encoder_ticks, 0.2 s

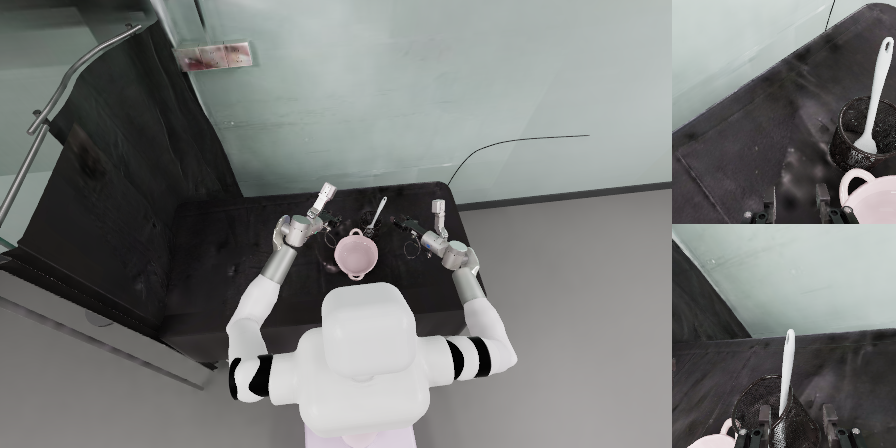R joints 11 38 -11 -86 57 23 21, 565 -230 150, 79 56 -24, 42 -79 -44, 43. L joints -42 16 38 -85 -30 57 -7, 587 12 168, 61 -48 -63, -62 -78 0, 34. Camera -146 47 1271, 53 -3 -84, -8 -100 -1
2176,2484,1924,1067,2701,2310,2292,43,1575,2233,2476,1078,1711,2697,1969,34

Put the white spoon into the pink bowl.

2187,2485,1933,1078,2728,2337,2304,42,1548,2233,2496,1094,1685,2707,1980,34
